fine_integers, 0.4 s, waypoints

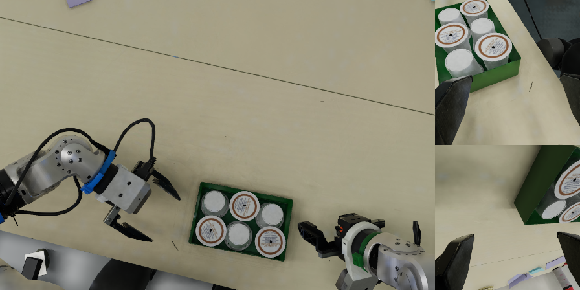R 242 -177 89, 24 45 -86, -45 83 31, 75. L 172 73 89, -23 -83 -52, -97 26 1, 74. Camera 133 -35 846, 23 7 -97, 31 -95 0
24217,-17720,8856,-5782,26735,5796,7468,17243,7258,8942,13468,-17527,7513,7368

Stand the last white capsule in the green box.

25616,-19214,9374,-3548,27178,6766,7518,17234,7249,8979,13450,-17460,7629,7472
